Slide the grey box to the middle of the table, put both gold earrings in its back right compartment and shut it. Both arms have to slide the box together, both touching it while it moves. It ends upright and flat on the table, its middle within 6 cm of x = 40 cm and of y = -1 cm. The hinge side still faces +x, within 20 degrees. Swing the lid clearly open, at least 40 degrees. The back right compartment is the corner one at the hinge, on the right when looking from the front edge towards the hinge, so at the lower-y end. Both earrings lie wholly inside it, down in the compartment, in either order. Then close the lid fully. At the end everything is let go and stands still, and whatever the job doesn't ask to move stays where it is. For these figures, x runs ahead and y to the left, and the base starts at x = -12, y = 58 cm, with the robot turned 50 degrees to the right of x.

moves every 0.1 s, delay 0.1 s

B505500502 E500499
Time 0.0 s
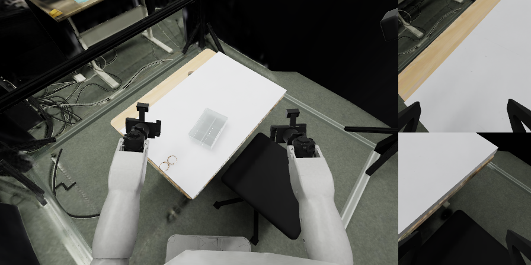C561 R587683359508562578599489499089e575649209 L441680364494562579599515496089e446649213 E500560

R500496502 L500504498 B510500501
R500496502 L499504498 B515500500
R500496502 L500503499 B518500500
R499497502 B519500500
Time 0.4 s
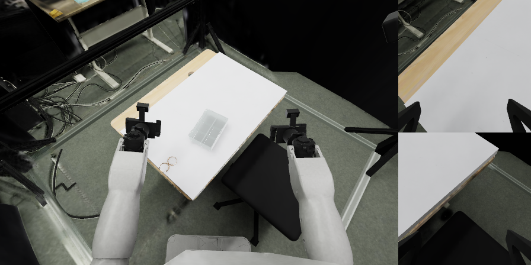C561 R588683360508562578599489499089e575649210 L441680365494562579599515496089e446649214 E500560

R500497502 B520500500
R500497502 B520500500
R500498501 B520500500
B520500500
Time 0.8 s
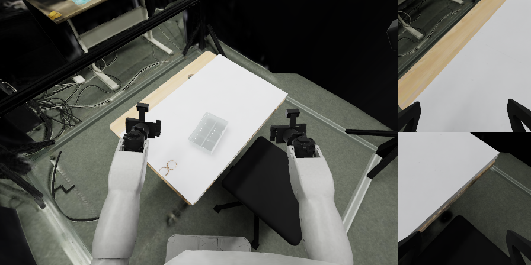C561 R587683360509562578599489498089e573650210 L441680366495562579599515495089e444650215 E500560

B519500500
B519500500
B519500500
B519500500
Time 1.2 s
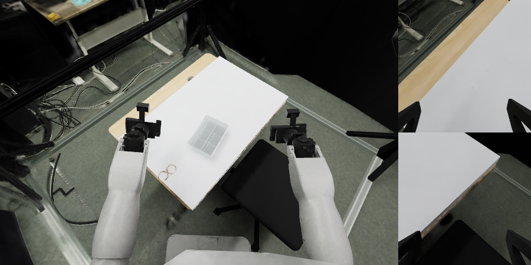C561 R591683362508562578599489499089e579649211 L444680366494562579599515496089e450649215 E500560

B520500500
B520500500
B520500500
B520500500
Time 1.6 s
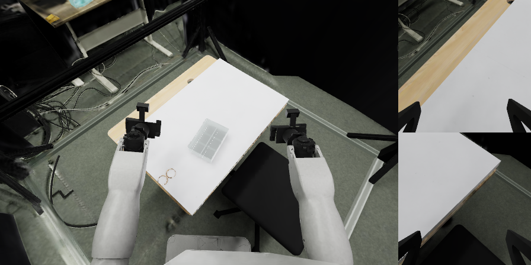C561 R588684361508562578599489498089e574651211 L441681366495562579599515495089e446651215 E500560

B519500500
B519500500
B519500500
B519500500
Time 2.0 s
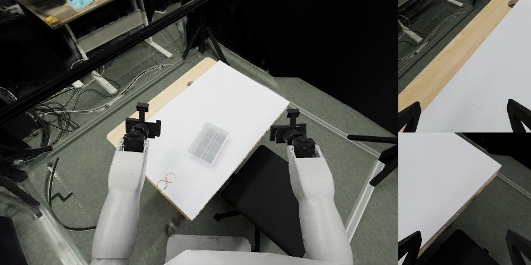C561 R591682358508562578599489498089e578648208 L444679363494562579599515496089e449648212 E500560

B520500500
B520500500
B520500500
B520500500
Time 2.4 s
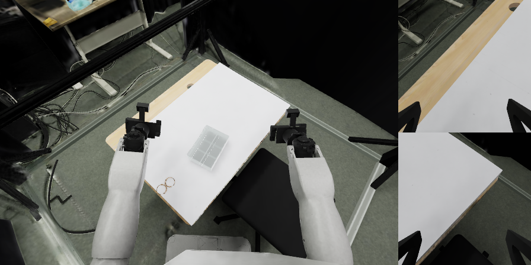C561 R591682359508562578599489498089e578649208 L444679364495562579599515495089e449649212 E500560

B519500500
B519500500
B519500500
B519500500
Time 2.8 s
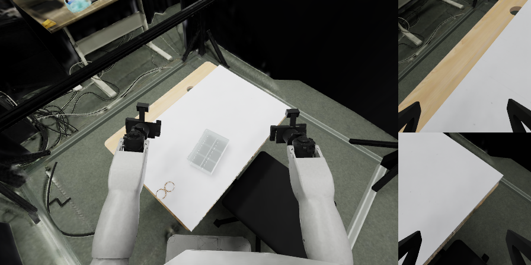C561 R592684361507562578599489500089e581651211 L445681364493562579599515497089e452651213 E500560

B520500500
B520500500
B520500500
B520500500
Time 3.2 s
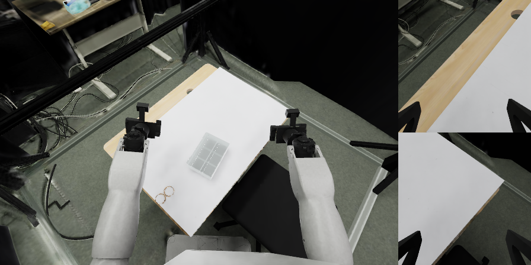C560 R593683360508562578599489498089e579649210 L447680366495562579599515495089e451649215 E500560

B519500500
B519500500
B514500500
B510500500
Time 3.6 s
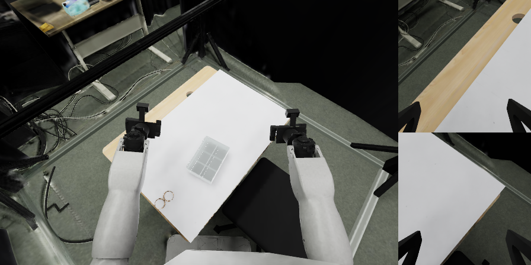C561 R586682362508562578599489498089e573649211 L440679367495562579599515495089e444649215 E500560

B505500500
hold
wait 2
R489504494500494501500 L510504490500502499500
R479508487500488502500 L521508480500505498500
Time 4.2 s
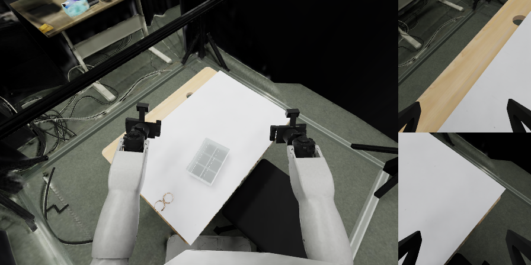C561 R586682355506562578599490500089e575649203 L441680360495562579599515495089e445649207 E500560

R480510485500488501500 L524512476499506498500
R484512483499489500493 L524514475499506498500
R479511483500487501493 L523511476500505498500
R480508485501487501500 L520508479500505499500
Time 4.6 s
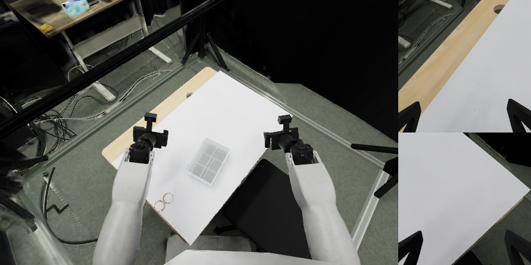C561 R576686349490562578598492519082e581648199 L451684350503562578598512487089e445648199 E500560

R482510484500488501500 L523510477499506498495
R480511484500487501500 L524511476499506498495
R480509486500488501500 L521509478500505499500
R481510485500488501493 L522510477500505499500
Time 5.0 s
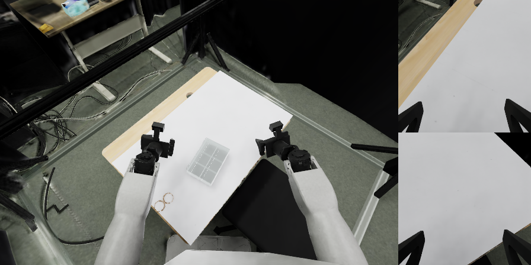C561 R566689344475561575593494536082e588646195 L460688342510563577597509479084e444647191 E500560

R480511484500487501493 L524510476500506498500
R482511484499488501500 L521509478499506498500
R483512484499488501500 L521510477499505498500
R480511484500487501500 L523509477500505498500
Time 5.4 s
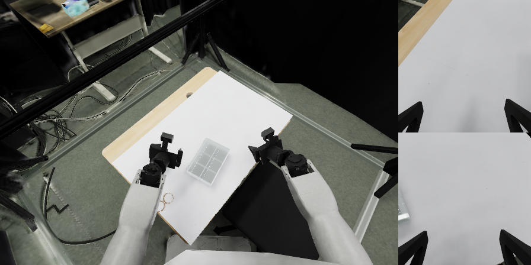C561 R557692339460560570585496552075e593645194 L468692333517563576596507472084e444646184 E500560

R481511486500488501500 L522508478500505498500
R481510487500488501493 L523511476499506498495
R480511485500487501493 L523510476500506499495
R483508488500488501500 L520509479500505499500
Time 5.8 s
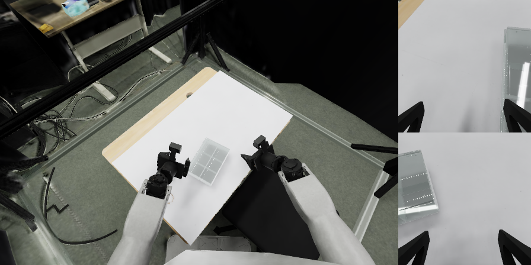C561 R547697332446559560574499567068e597643195 L478696324525562574594505465079e444644178 E500560

R483508489501488501500 L523510477499506498500
R482508489501488501500 L522509478500506498500
R482509489500489501500 L520509479500505499500
R491505494500494500500 L511506486
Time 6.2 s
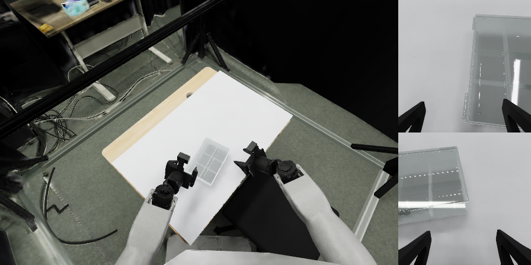C561 R539701326435557551562500579068e600643197 L487699316532562572591502458079e443642174 E500560

R494504496501495500493 L509504490499502499500
R492504495501494500493 L509503491500503499500
R492505495500494500500 L510504490
R493503496500495500500 L509504490500502499500
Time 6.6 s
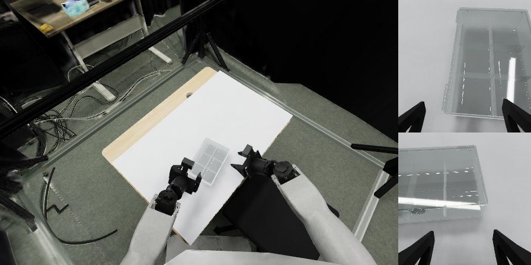C561 R535702324431557546556501583062e601643198 L490700312535561571589502455079e443641172 E500560

R495502497500496500500 L508503491
R496502497500497500500 L506503494500502499500
R496503497500497500500 L506502494
R495503497501497500500 L506502494
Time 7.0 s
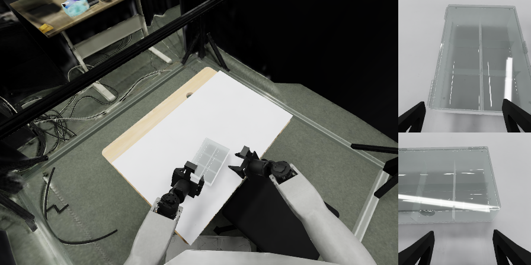C561 R533703323429556542552501585062e601643199 L493701309537561570588500453079e442641170 E500560

R496502498501497500500 L505502494500501500500
R498501499 L505502495
L502501498
hold
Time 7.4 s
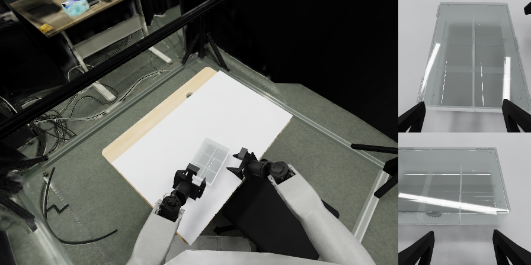C561 R531703322428556541550501587062e601643200 L494702308538561570588500452079e442641169 E500560

hold
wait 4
R494496486500500500460 L495501489500502500500
R488492473500501500460 L490502478
R488493472499501501460 L490504477
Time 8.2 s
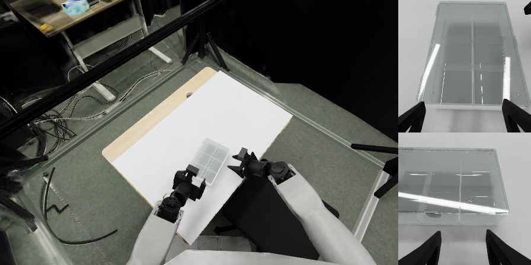C561 R530701320429555543550498586026e601642198 L493703304539561569587501451079e441640168 E500560

R490516482498501500481 L496516490
R492531497 L502526504
R496521504 L502518509
R490508508 L505507512
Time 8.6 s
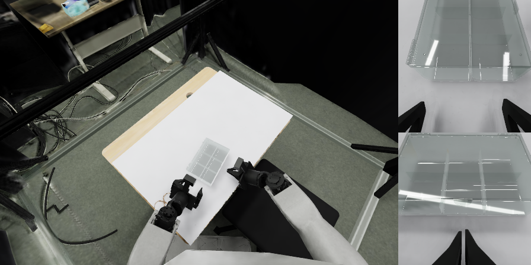C561 R528711314430558541551501586004e600643195 L491712301538563568587500451079e440639166 E500560

R485504509 L508502515
R486503509 L508502514
R489500506 L505499512
R493499507 L501498511500501500500
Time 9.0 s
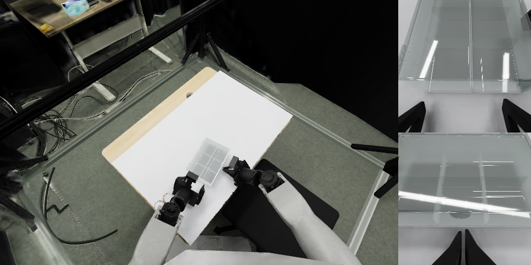C561 R523711317429557541550500586004e596644198 L493712305539562568587500451079e441641170 E500560

R496500510500502500500 L499498512500502500500
R496499517500503500500 L496499520500503500500
R493498522500504501500 L495499526500504500500
R494498528500505501500 L495498533501505500500
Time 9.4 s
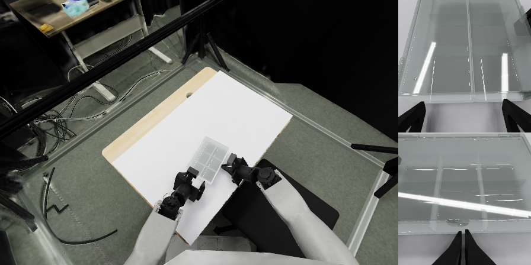C561 R522712322430557543552500585004e593645201 L494713310542562566585500447079e441643176 E500560

R496498531500506501500 L497496537501505500500
R499497533500506500500 L502496537501505500500
R502497533500506500500 L505496537501505500500
R504497530500505501500 L507496534500505500500
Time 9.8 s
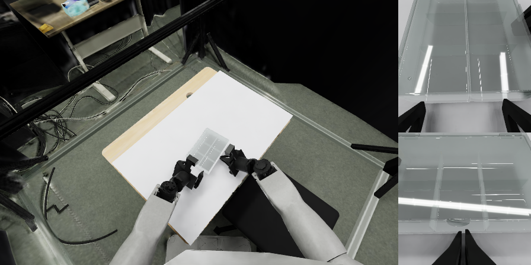C561 R522712334434557548558500581004e589646208 L494713323546562564581500441079e439646188 E500560

R504498525500505501500 L506496530500504500500
R502499519500504500500 L505496524
R501499514500503500500 L505498518500502499500
R502499512500503501500 L506498515
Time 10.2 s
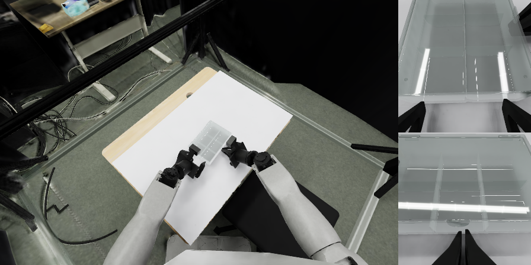C561 R524711341436557551562499578004e586647213 L496712332549562562578501438079e439647198 E500560

R503499511 L505499512500502500500
R502499509 L505497511
R501498508500502500500 L505497510
R500498506 L503498507
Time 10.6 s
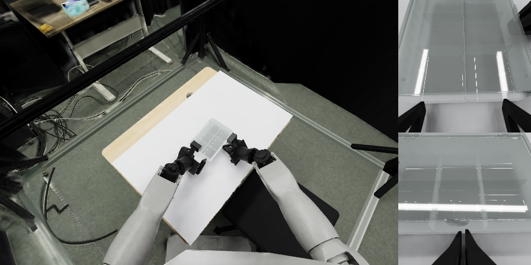C561 R526712345437557553564499577004e585647216 L497712335550562561577501436079e440648202 E500560

R500499505 L504498507500501499500
R501500506499502501500 L505498507
R502499507 L505498509500501500500
R500498505 L504497506
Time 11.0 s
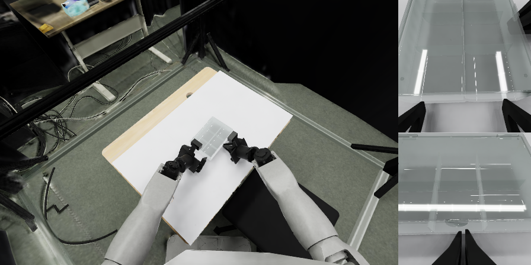C561 R527712347438557554565499576004e585647217 L498713337550562560576500435079e440648204 E500560

R500499502 L504497504
R499499501 L503498502
L503498501
L503498501
L503498501
L502498501
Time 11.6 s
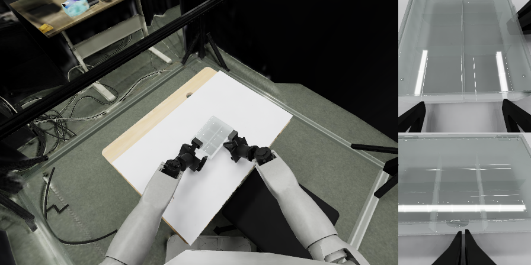C561 R527711347438557554565500576004e585647217 L499712338550562560576501435079e440648205 E500560

L501499501
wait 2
R498495499500498500500 L495494493502500501495
R496490498500497500500 L488489485503500503495
R498487499 L487485489507500509492
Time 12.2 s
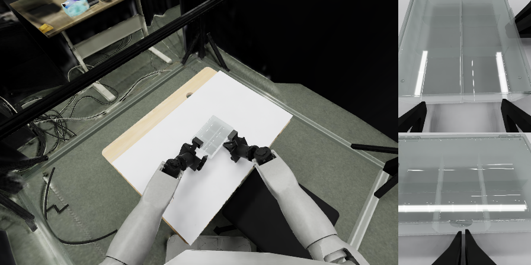C561 R526710347437557553565501576004e584647217 L500708338551560561576502435074e439648204 E500560

R497485500 L487490492510499515494
R497484500 L491490498511499516492
R499484501 L495488499511499515495
R499482502 L495486502512499515492
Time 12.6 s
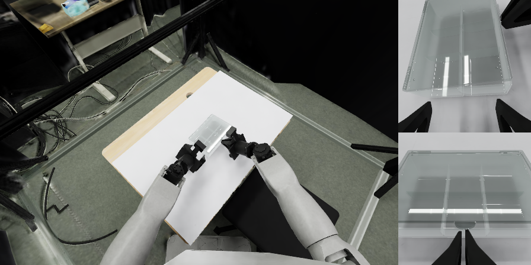C561 R523703348436556553564501577004e585647217 L497703337538559572573528438064e436647199 E500560

R499482501 L493486502512499515495
R498480502 L492488501511499515492
R497479502 L493488501511499516495
R496480504 L494487501511499516492
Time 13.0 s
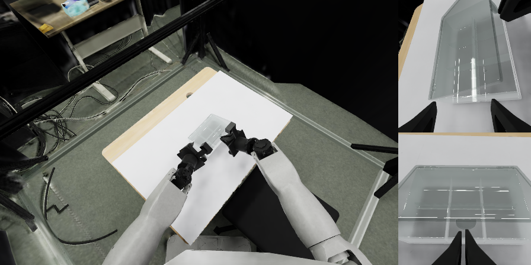C561 R522696349436556552564501577004e585647217 L496697338525551582565554447053e435647198 E500560

R495480505 L493486502511499515495
R495483505 L499490511507499509500
R495483506 L506494520502499503500
R498489505 L509494523
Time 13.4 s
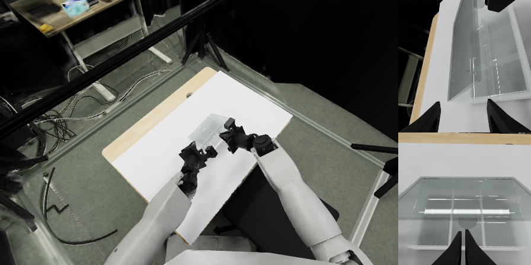C561 R520691350436557552564501577004e586646218 L496695339518547587557567452048e435647199 E500560

R500495502 L510491524
L504491515499500497500
L498494508496500495500
R510502492500499499500 L492492506494499493500
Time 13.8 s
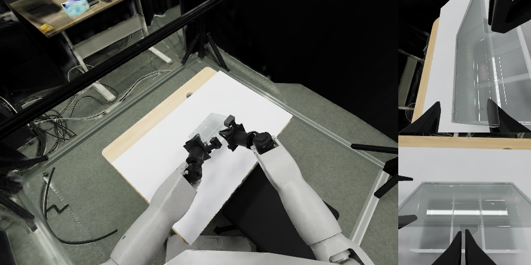C561 R520689351436557552564501577004e586646218 L500691346520548585560563450048e438648205 E500560

R519504483 L489489507494499492500
R507506474502493494500 L487488507493499489493
R494512468502488489500 L485488508491499487493
R488507478502491492500 L488492506494499492500
